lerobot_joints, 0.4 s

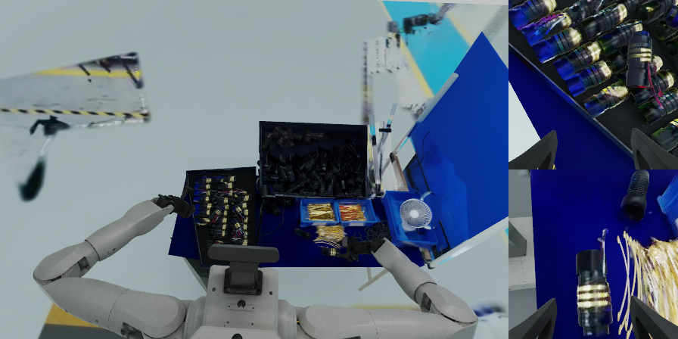R joints -53 -84 94 91 -36 21 46, 412 -440 81, 15 70 -70, 99 -14 7, 59. L joints 66 76 -88 -110 86 44 -6, 547 310 192, 37 -29 -88, -51 -86 7, 58. Camera -89 -34 1488, 56 2 -83, 4 -100 1
{"right_j1.pos": -53.0, "right_j2.pos": -83.8, "right_j3.pos": 94.5, "right_j4.pos": 91.0, "right_j5.pos": -36.2, "right_j6.pos": 20.5, "right_j7.pos": 45.6, "right_grip.pos": 66, "left_j1.pos": 65.6, "left_j2.pos": 76.3, "left_j3.pos": -87.7, "left_j4.pos": -109.9, "left_j5.pos": 86.0, "left_j6.pos": 43.7, "left_j7.pos": -5.6, "left_grip.pos": 65}

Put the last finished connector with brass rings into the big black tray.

{"right_j1.pos": -46.8, "right_j2.pos": -82.7, "right_j3.pos": 88.4, "right_j4.pos": 88.4, "right_j5.pos": -35.4, "right_j6.pos": 22.5, "right_j7.pos": 47.4, "right_grip.pos": 67, "left_j1.pos": 65.6, "left_j2.pos": 76.3, "left_j3.pos": -87.7, "left_j4.pos": -109.9, "left_j5.pos": 86.0, "left_j6.pos": 43.7, "left_j7.pos": -5.6, "left_grip.pos": 66}
